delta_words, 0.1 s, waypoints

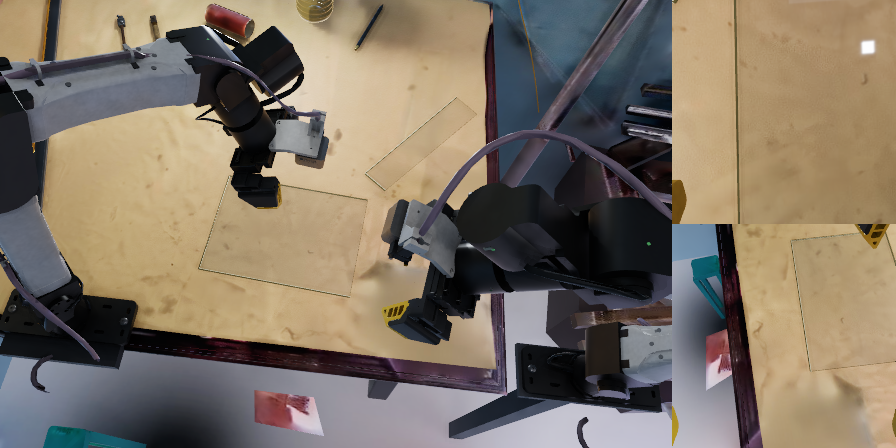R 89 571 223, -67 71 20, 29 0 96, 93. L -69 699 437, 33 94 -8, -18 -2 -98, 93. Camera 820, 2 89 45, 100 -2 0

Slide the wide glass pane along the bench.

R right 0 ccw 1 open 1 L down 50 away 6 tipnear 4 cw 1 tipleft 2 open 1
